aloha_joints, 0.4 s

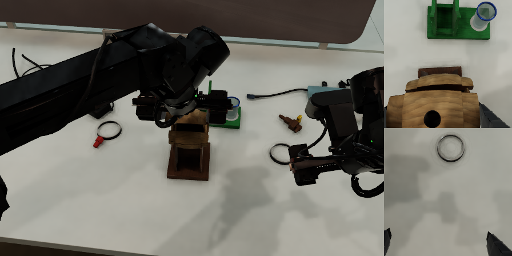R joints 10 78 65 -48 -4 -6, 330 -239 151, 45 13 -88, 28 -96 0, 88. L joints -42 124 121 -61 -19 -37, 424 8 153, 51 -3 -86, 0 -100 3, 80. Camera -37 -53 611, 68 7 -73, 11 -99 0
[-0.730, 2.160, 2.107, -1.073, -0.334, -0.654, 0.91, 0.178, 1.360, 1.135, -0.833, -0.063, -0.102, 1.00]

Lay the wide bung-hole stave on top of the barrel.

[-0.741, 2.174, 2.106, -1.053, -0.361, -0.685, 0.77, 0.178, 1.360, 1.135, -0.833, -0.063, -0.102, 1.00]
